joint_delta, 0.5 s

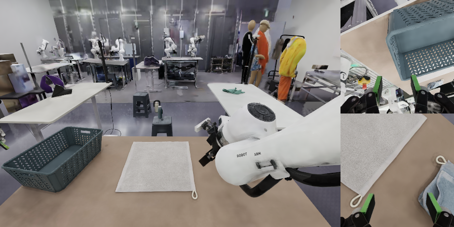R joints 20 -17 4 -158 2 172 -18, 467 -211 125, 48 19 -85, 61 -77 17, 85. L joints 6 -7 33 -120 -21 92 -24, 394 596 198, -2 -54 -84, 93 -33 19, 49. Camera -65 -57 582, 90 2 -43, 2 -100 0

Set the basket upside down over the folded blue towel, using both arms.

L512545517533474468478501
